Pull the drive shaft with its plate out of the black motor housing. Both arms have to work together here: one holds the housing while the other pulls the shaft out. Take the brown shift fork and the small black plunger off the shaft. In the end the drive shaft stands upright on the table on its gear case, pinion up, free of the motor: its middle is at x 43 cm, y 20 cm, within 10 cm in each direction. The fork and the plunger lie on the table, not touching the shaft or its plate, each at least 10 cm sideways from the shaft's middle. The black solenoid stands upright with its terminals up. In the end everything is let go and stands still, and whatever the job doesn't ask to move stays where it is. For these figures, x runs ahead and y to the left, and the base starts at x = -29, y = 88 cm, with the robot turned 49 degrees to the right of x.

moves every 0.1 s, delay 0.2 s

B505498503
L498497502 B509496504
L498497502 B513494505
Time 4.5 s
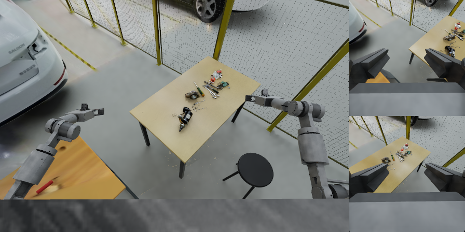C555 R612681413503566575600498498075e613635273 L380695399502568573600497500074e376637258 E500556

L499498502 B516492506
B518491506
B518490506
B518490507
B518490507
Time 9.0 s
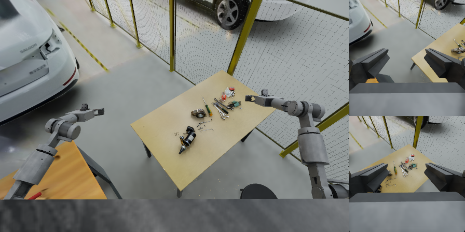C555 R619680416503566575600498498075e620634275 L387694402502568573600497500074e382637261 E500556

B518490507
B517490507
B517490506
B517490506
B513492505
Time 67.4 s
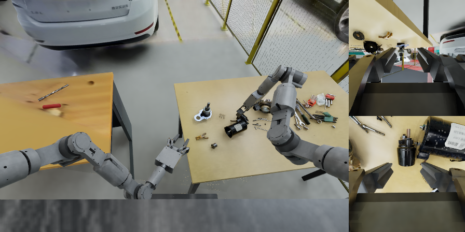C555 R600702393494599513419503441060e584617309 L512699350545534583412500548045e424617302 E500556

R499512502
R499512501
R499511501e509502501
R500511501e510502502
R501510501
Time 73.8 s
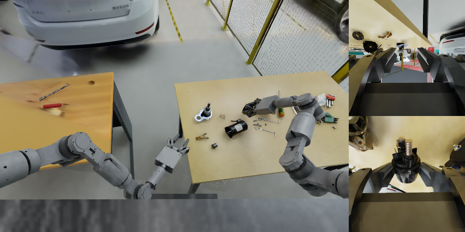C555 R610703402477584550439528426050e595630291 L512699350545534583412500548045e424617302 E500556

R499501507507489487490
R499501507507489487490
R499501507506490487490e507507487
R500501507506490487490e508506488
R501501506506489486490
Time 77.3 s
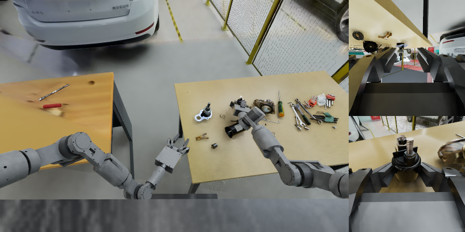C555 R608714422529553579594501465050e594634284 L512699350545534583412500548045e424617302 E500556

R500501500500500500507
hold
hold
hold
R500495498
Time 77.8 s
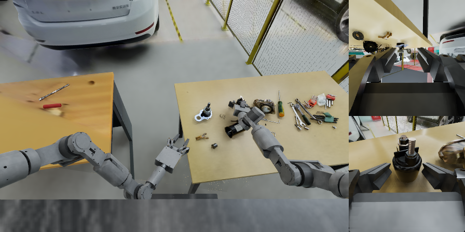C555 R608714422529553580594500466066e594634284 L512699350545534583412500548045e424617302 E500556

R499491496
R498489496
R498490496
R499490496
R498490496
R498490495
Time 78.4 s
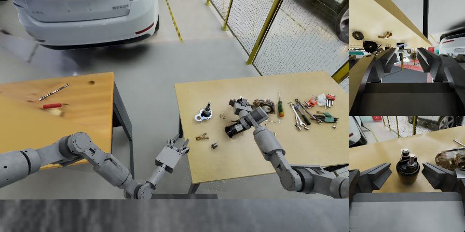C555 R607708421528553580594500467066e594635280 L512699350545534583412500548045e424617302 E500556

R498490495e507504492
R498490495e508504493
R499489496
R499490496
R499490496
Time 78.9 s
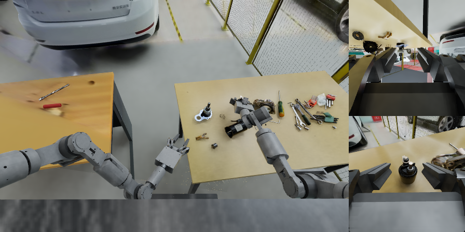C555 R606702418529553580594500466066e595637276 L512699350545534583412500548045e424617302 E500556

R499494497
hold
hold
hold
hold
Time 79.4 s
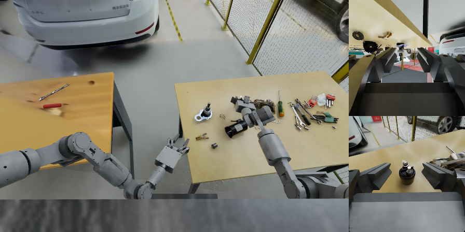C555 R606698417529553580594500466066e595637274 L512699350545534583412500548045e424617302 E500556

hold
hold
hold
hold
hold
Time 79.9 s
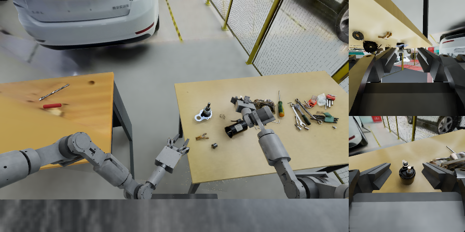C555 R606698417529553580594500466066e595637274 L512699350545534583412500548045e424617302 E500556

hold
hold
hold
hold
hold
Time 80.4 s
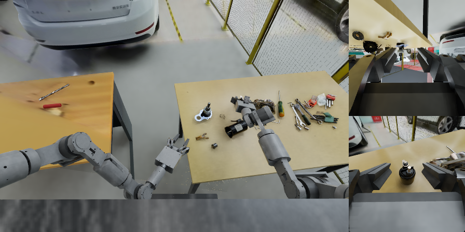C555 R606698417529553580594500466066e595637274 L512699350545534583412500548045e424617302 E500556

done
